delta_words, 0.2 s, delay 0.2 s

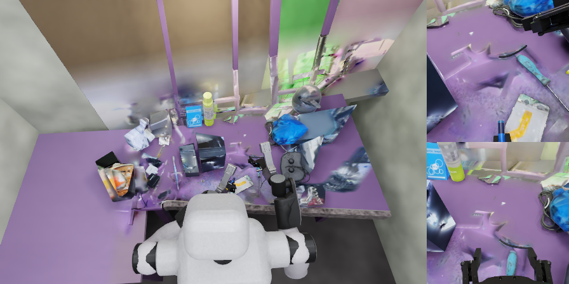R 204 1123 563, -17 59 79, 98 -1 22, 70. L 75 1246 476, 37 71 60, 86 -2 -51, 9. Camera 1284, -1 86 50, 100 2 0

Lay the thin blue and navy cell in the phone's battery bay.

L right 53 down 12 near 5 tipaway 1 cw 12 tipleft 1 close 7
